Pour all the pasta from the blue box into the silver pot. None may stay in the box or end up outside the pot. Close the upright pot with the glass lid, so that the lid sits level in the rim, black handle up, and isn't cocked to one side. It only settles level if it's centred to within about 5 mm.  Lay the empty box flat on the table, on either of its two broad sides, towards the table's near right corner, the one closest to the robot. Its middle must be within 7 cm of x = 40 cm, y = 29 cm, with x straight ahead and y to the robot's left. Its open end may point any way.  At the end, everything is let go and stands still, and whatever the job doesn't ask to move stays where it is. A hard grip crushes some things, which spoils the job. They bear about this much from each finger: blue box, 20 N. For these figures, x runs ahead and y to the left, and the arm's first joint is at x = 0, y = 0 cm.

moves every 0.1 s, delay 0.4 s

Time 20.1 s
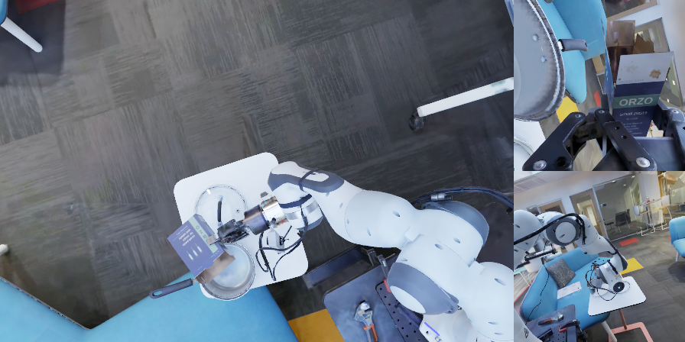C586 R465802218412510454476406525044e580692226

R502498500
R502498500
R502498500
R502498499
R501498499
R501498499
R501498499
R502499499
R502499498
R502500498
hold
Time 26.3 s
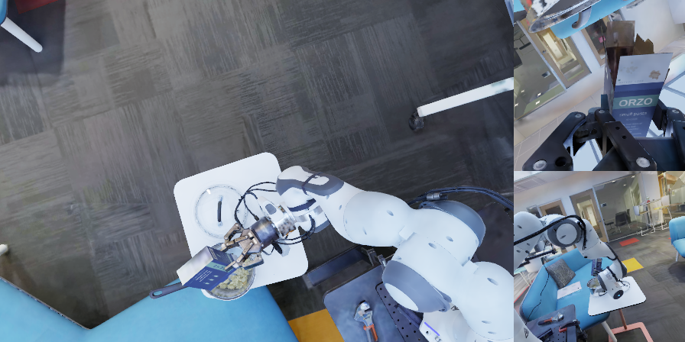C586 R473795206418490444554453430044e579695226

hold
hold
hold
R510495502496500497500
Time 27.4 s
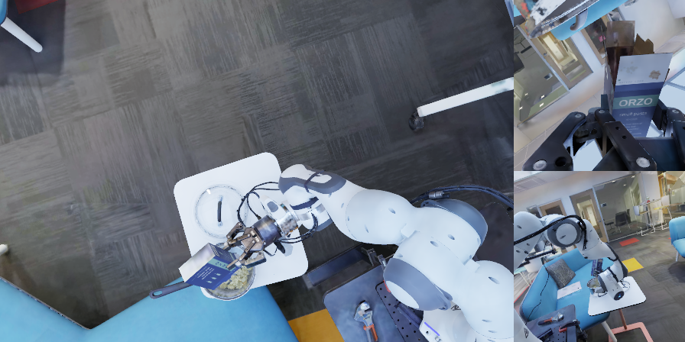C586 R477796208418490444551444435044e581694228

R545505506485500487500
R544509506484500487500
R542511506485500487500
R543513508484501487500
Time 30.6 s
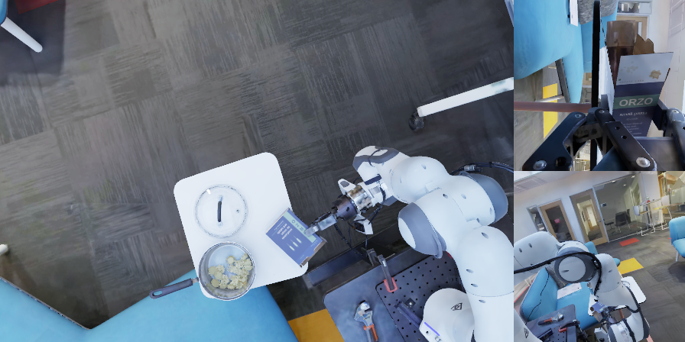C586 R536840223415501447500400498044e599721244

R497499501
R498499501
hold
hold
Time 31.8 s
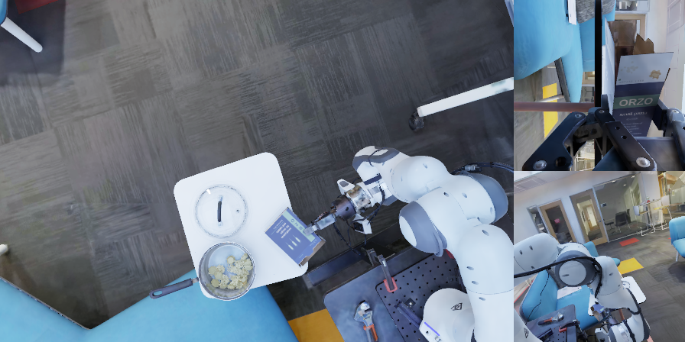C586 R535841223415500447499400500044e600722244

hold
R500500499500500500529
R500500499500500500529
R500500499500500500527
R500500499500500500518
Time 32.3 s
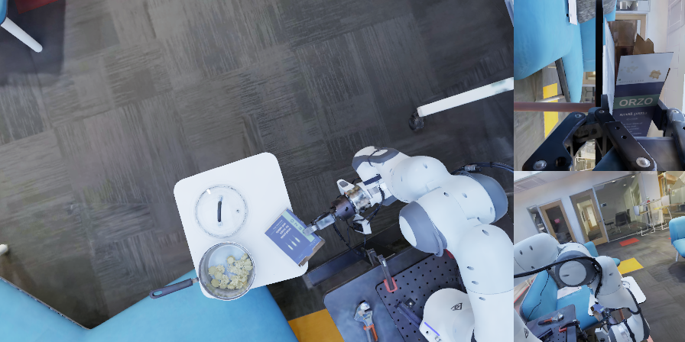C586 R535841223415501447499400500044e600722244

R500500499500500500509
hold
hold
hold
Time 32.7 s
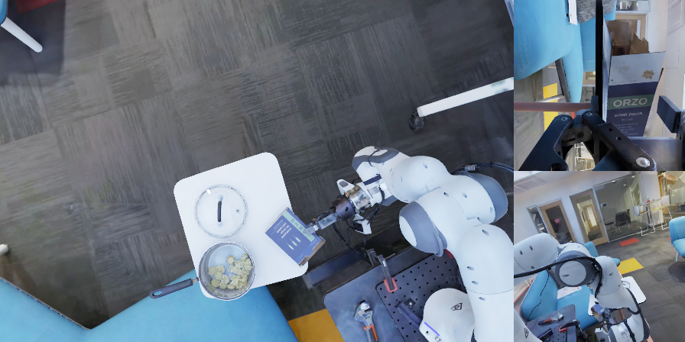C586 R535841223415501447499400500073e600722244

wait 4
R512499507
R524499515
R540490529501501496500
R551479542502503492500
R528455540504507482500
R501433531507509474500
R468426516509510467489
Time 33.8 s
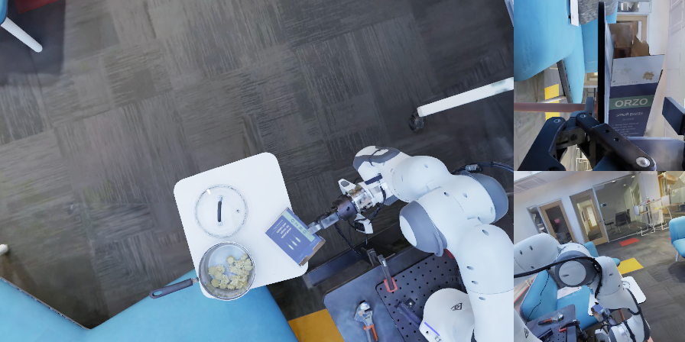C586 R539842224416503447497400499073e601720245

R446424503510510462489
R432438492510510460491
R427453487510510460500
R427469489510511462500
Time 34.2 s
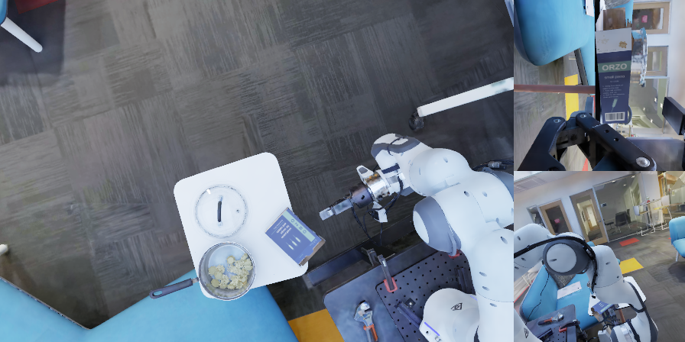C586 R545834238414522455478403495071e601703241

R428482496510512464500
R427491503510514465500
R430497510509514469500
R445500512507511477500
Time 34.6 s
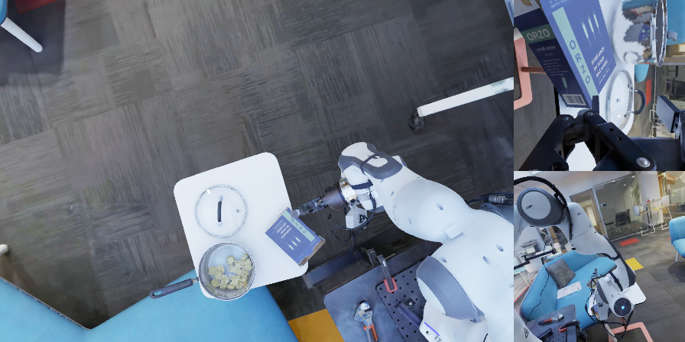C586 R520820237428560465441421487062e588675221

R452501515506509481500
R464505518505508484500
R462506520505508482500
R462504517506508483500
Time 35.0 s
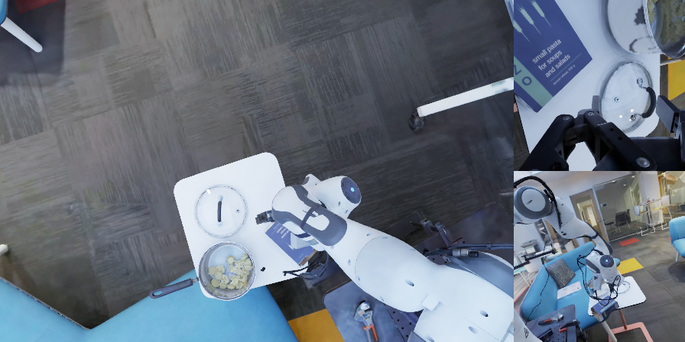C586 R499816234450584479416446488062e577669203

R456504513507509480500
R462505508506507482500
R455506508507508477500
R459514510507509475500
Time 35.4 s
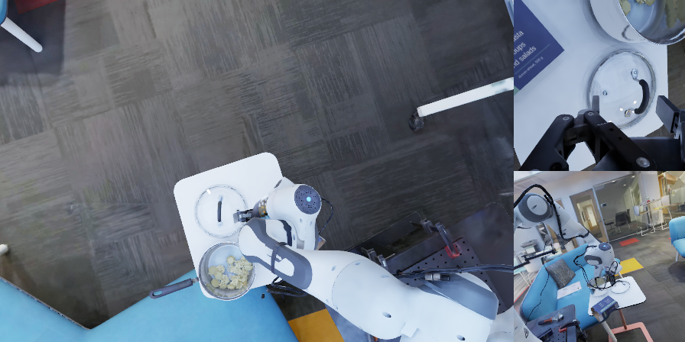C586 R488815237464592486408463491062e570673194

R461520513508509473500
R472520514507507480500
R483518513505504488500
R492513513503502493500
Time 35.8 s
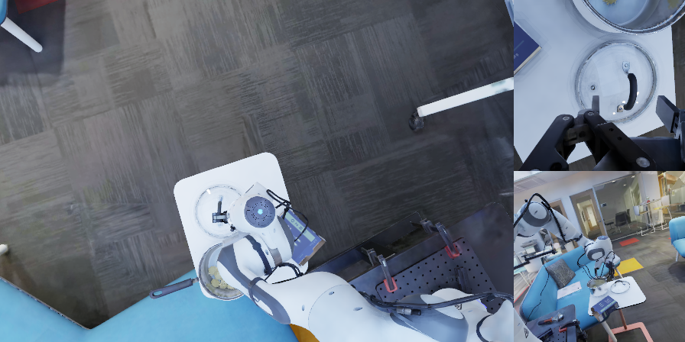C586 R477815236484598493401483496062e562681184

R498507511501501496500
R500501508500501497500
R500498505
R500499503
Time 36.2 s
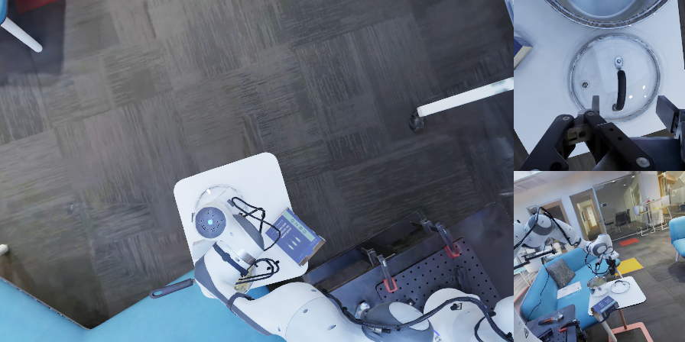C586 R470820238498600499400498501062e556693180

R500500502
R501502501
R501502501
hold
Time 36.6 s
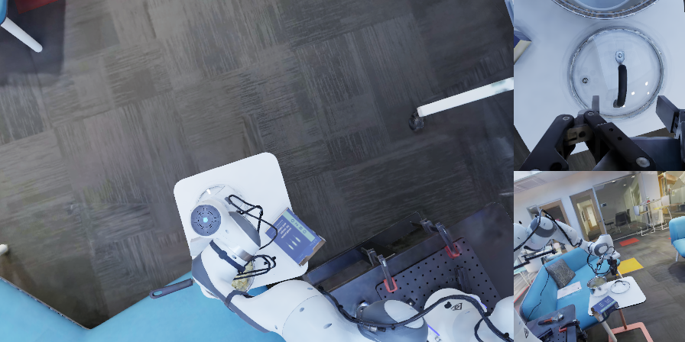C586 R469819239500600500400500501062e555696180

hold
hold
hold
R499510499
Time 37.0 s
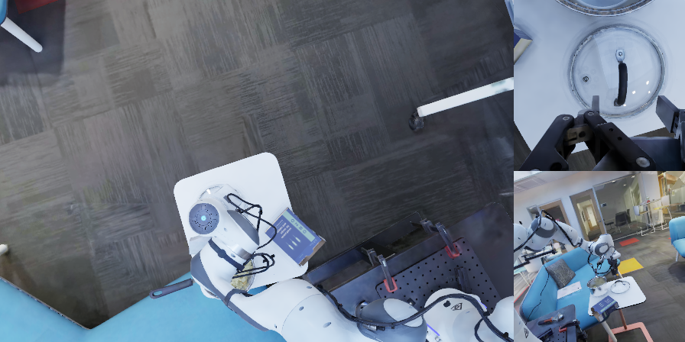C586 R470820240501600500400501502062e555696181

R499521500
R498535501
R496545501
R495542502
R493534502
R491520502501500503500
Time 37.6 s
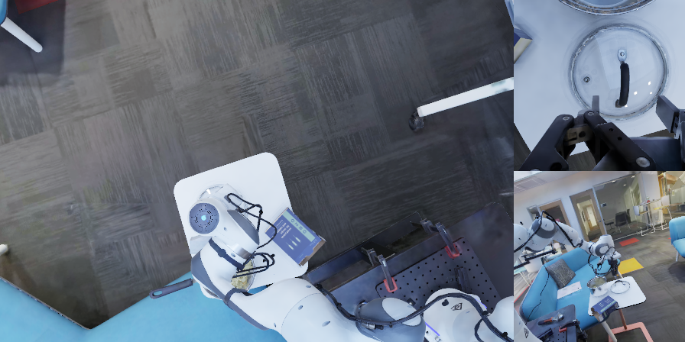C586 R470823240502600499400502501062e555699181

R490509501501500503500
R490502500501500503500
R492500500500500503500
R494501500500500503460
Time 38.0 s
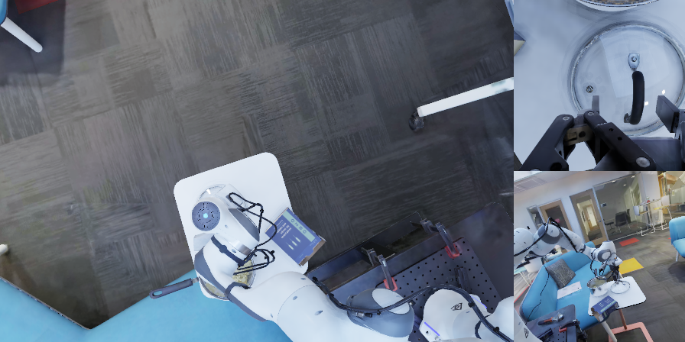C586 R472835240504600499400504501062e553706183

R495502500500500503460
R496502500500500502460
R498502500500500502460
R499501500500500501460
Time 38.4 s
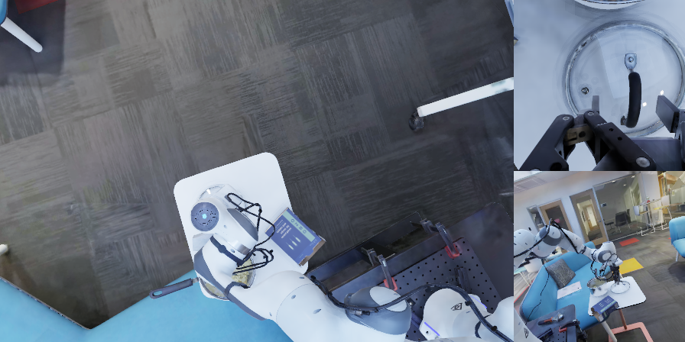C586 R470835240503600500400503501059e553708184

R500501500500500501470
R500500499500500500479
R501500499500500500488
R501500499500500500488
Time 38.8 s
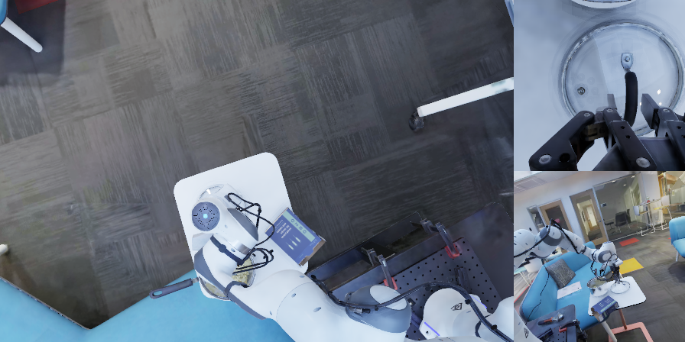C586 R469835240501600500400501501021e553708184

R501500499500500500488
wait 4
R501488502
R502477504
R503456507
R504436510
R506420507
R510412501
R514417483499499497490
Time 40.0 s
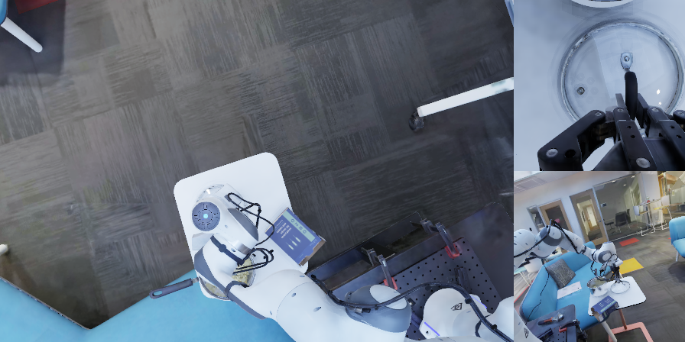C586 R468834241500600500400500502013e554705184

R518424467499499496490
R521446454499499496490
R523465447499500496490
R524478449500501496490
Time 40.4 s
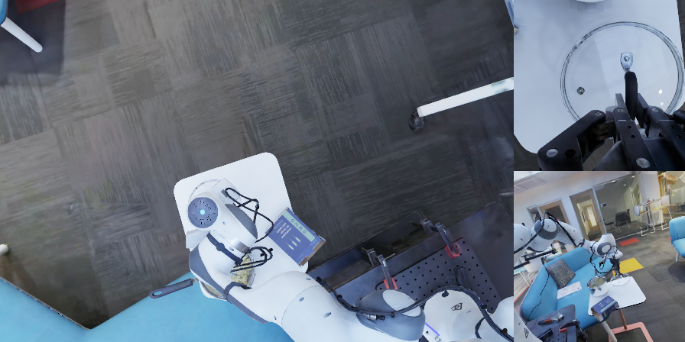C586 R466814244497600501400497502013e556695182

R523485453501501496490
R521487456502501497490
R519486459
R517486460
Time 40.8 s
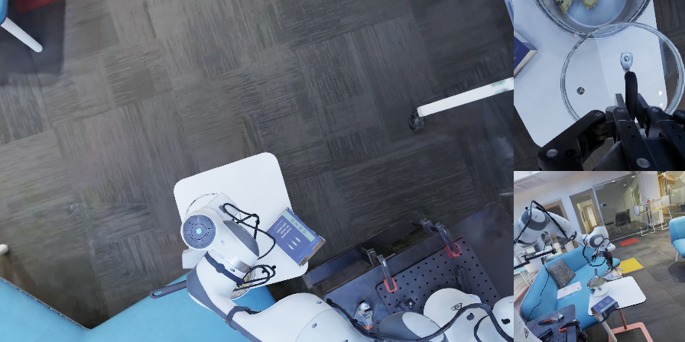C586 R468803229498600499400498500013e560683175

R516487463
R514487467
R513488473
R511488479
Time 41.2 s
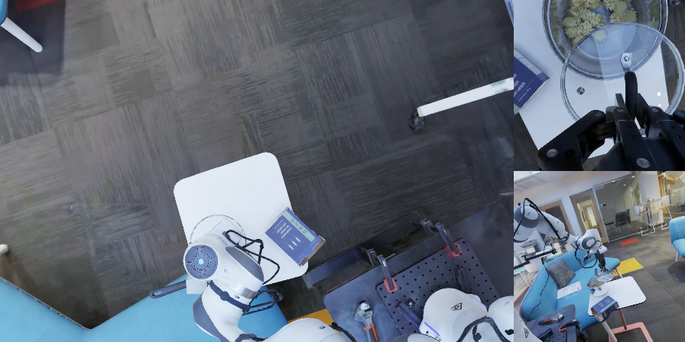C586 R471804215500600499400500499013e562678168

R510488484
R509488487
R508488490
R507488491
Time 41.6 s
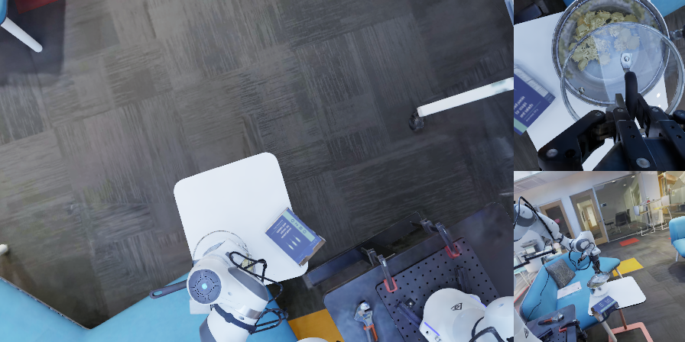C586 R473805204501600500400501499013e564676163

R506488491
R505487491
R505487491
R504487493
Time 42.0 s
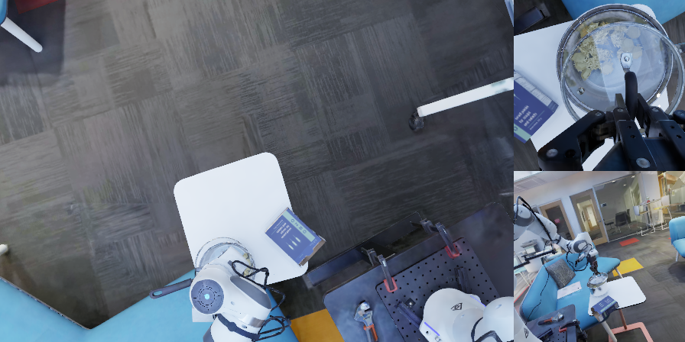C586 R474806201501600500400501500013e564675161

R504486496
R504486499
R504486500
R504486501
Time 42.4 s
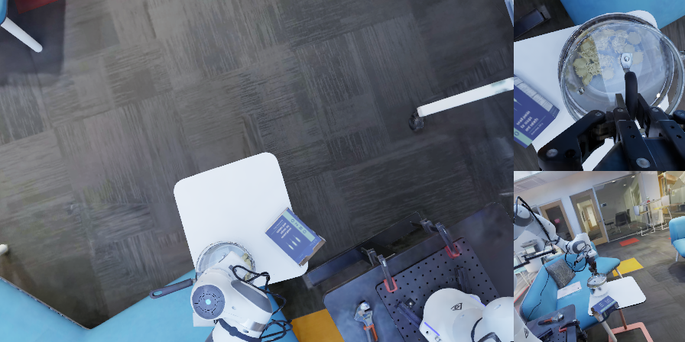C586 R474806198501600500400501500013e565675160

R504486501
R503487500
R503490499
R502495499
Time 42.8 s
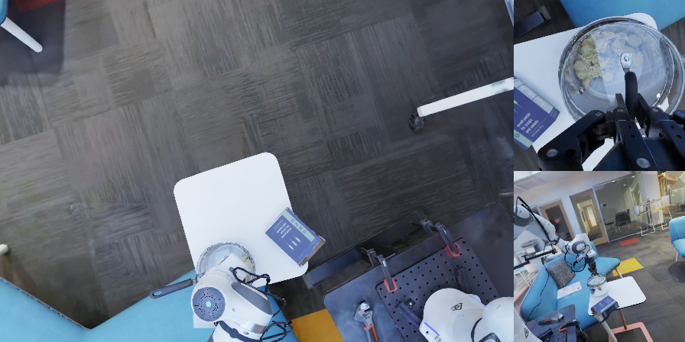C586 R475806198501600500400501500013e565674160

R502499499
R501502500
R500503500
R499503500
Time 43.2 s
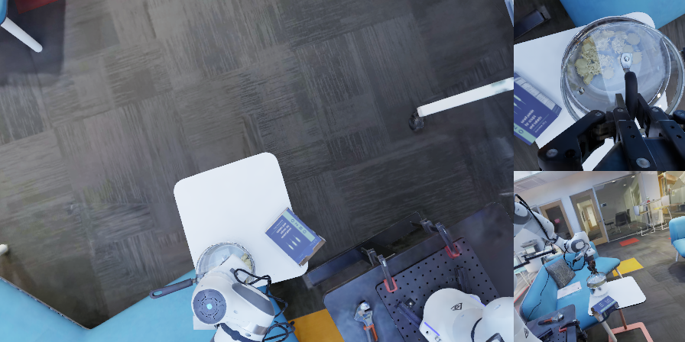C586 R475802198500600500400500501013e567672160

R498502500
R498502501
R498502501
R498502501
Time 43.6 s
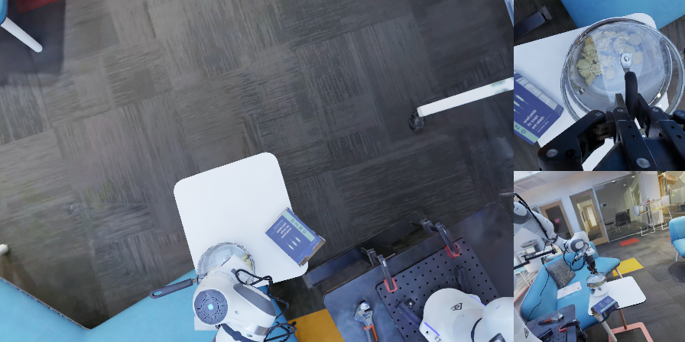C586 R476803197501600500400501501013e567671160

R498502501
R498502501
R498502501
R498501501
R498501501
R498500501
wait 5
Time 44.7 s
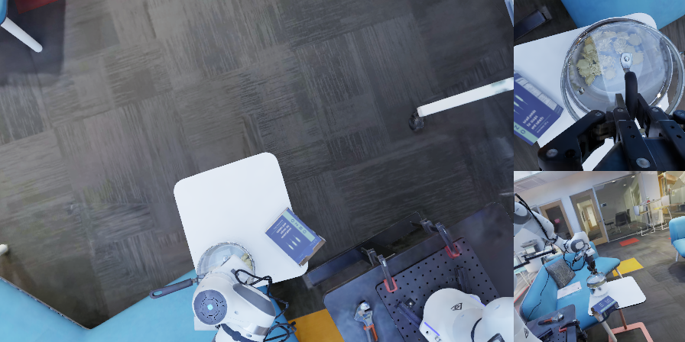C586 R476803197501600501400501501013e567672160

R502502499
R503505498
R503508496
R504511495
R503513495
R501513495
R499510496
R498509497
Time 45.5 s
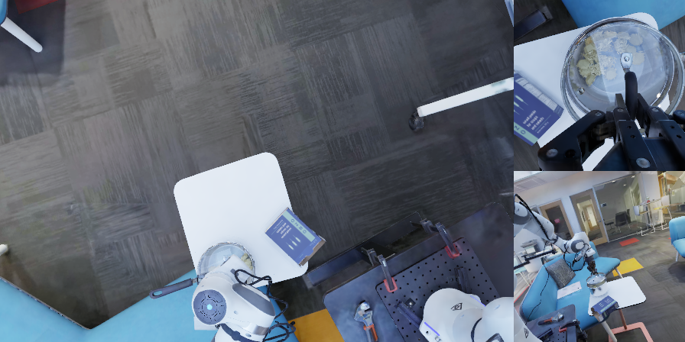C586 R476804197502600501400502501013e566672160

R496508498500501503490
R495508498499501503490
R495508498499501503490
R495507498499501504490
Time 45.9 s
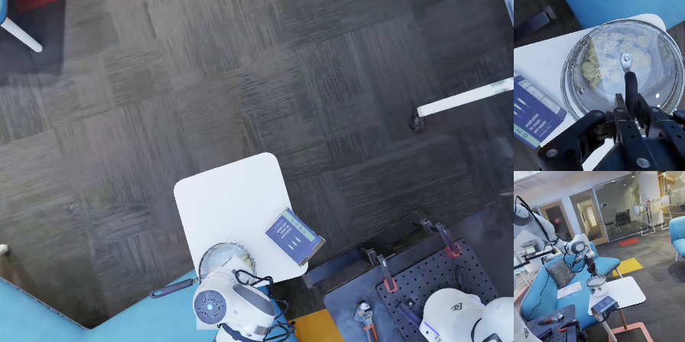C586 R478807197504600501400504500013e565674160

R494507498499501504490
R494505498499501504490
R495504498499500503490
R495503498499500503490
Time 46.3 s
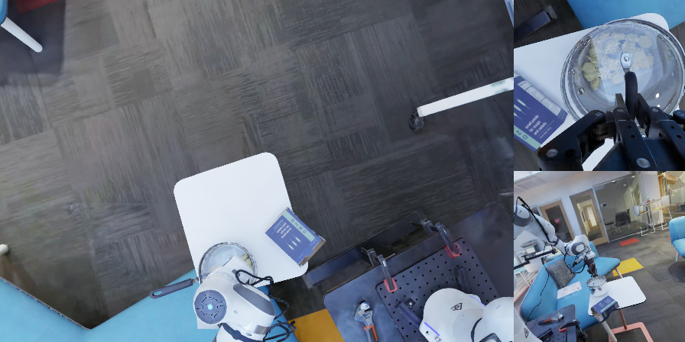C586 R478809197504600501400504500013e565674159

R495502498499500503490
R495502498499501503490
R495502498499501503490
R496502498499500503490
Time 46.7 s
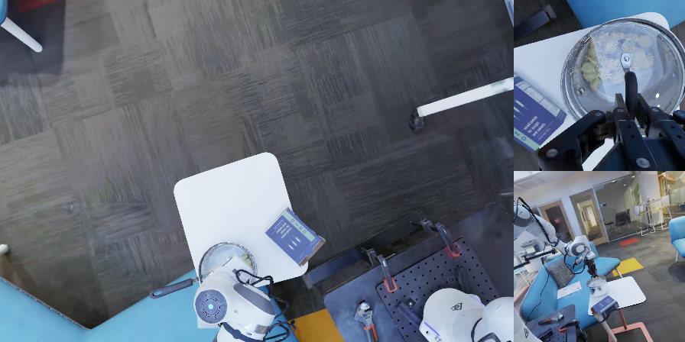C586 R478810197504600501400504500013e565675160

R498501499
hold
hold
hold
R502500500
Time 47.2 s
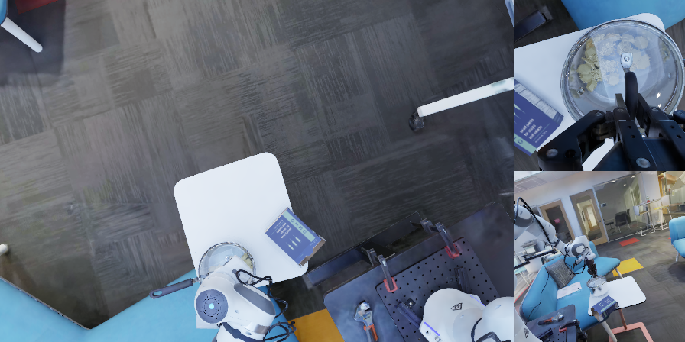C586 R476810196501600501400501501013e564675160

R502500500
R502500499
R502500499
R502499499
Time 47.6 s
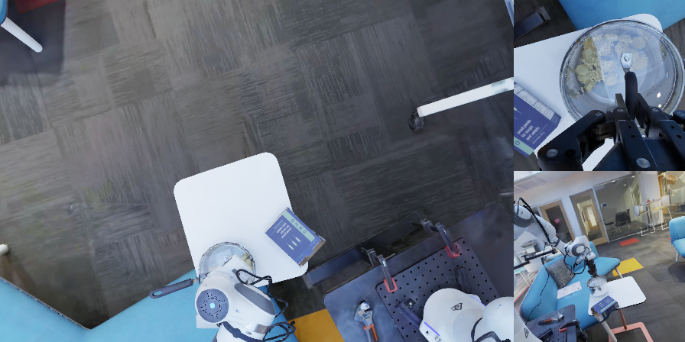C586 R476810196501600500400501501013e564675160

hold
hold
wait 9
R501500500500500500530
R501501500500500500530
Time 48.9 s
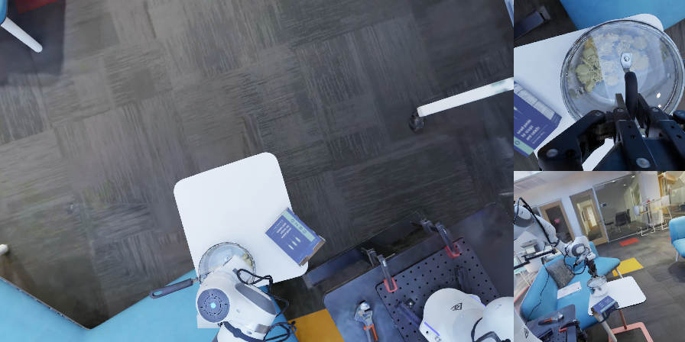C586 R476810196500600500400500500013e564675160

R500501500500500500530
R501502500500500499521
R502504500500500499512
R502504500
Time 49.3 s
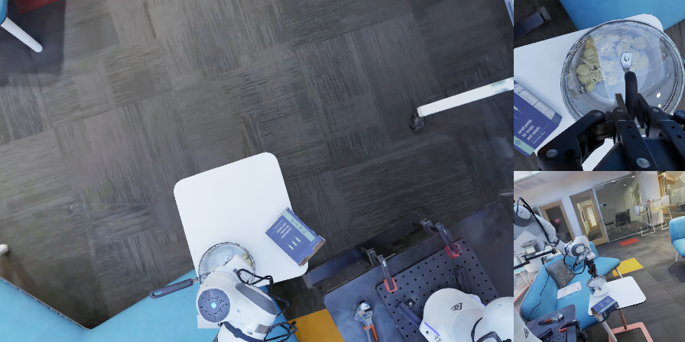C586 R476810196500600500400500501022e565675160

R501504500
R500503500
R499503500
R499502501
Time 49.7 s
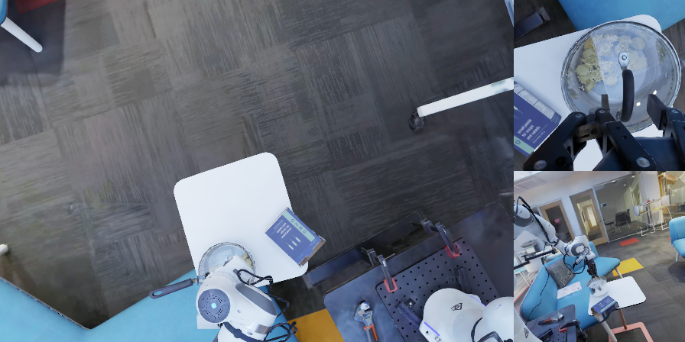C586 R477809196500600500400500501044e565674160

R499502501
R499502501
R499502501
R499493501
R499483501
R498466501
R499450501
R501443501
R503443500
R506459500
R508476500
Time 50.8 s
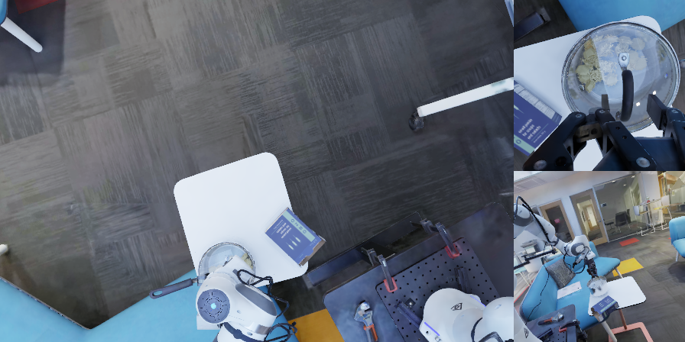C586 R476806196500600500400500500044e566672160

R510489501502502498500
R510495502502502498500
R509496502502502498500
R508495502502502499500
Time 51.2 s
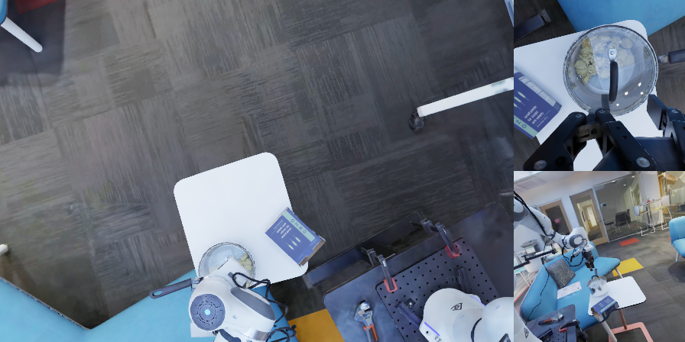C586 R474793196499600498400499499044e570667161

R506494501
R504494500
R503495500
R501497500
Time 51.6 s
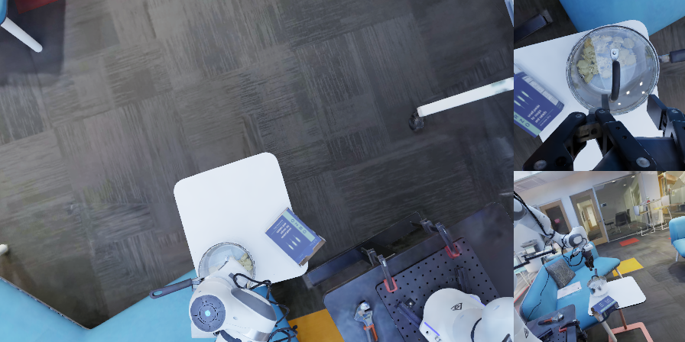C586 R475793196500600500400500500044e571666161

hold
hold
hold
hold
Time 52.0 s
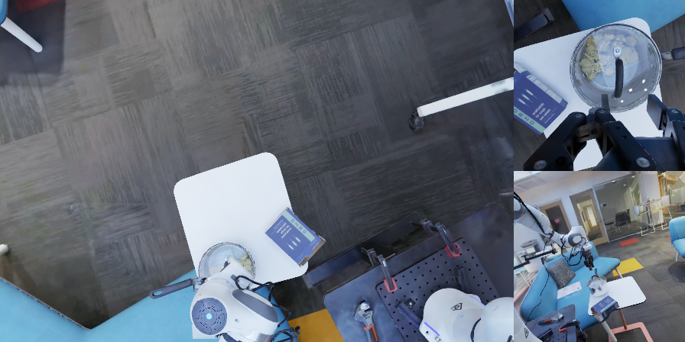C586 R476791196500600500400500501044e572665160

hold
hold
hold
hold
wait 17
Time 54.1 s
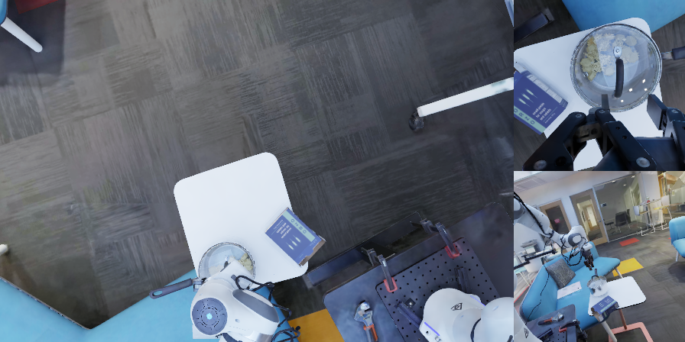C586 R476791196500600501400500501044e572665160

done
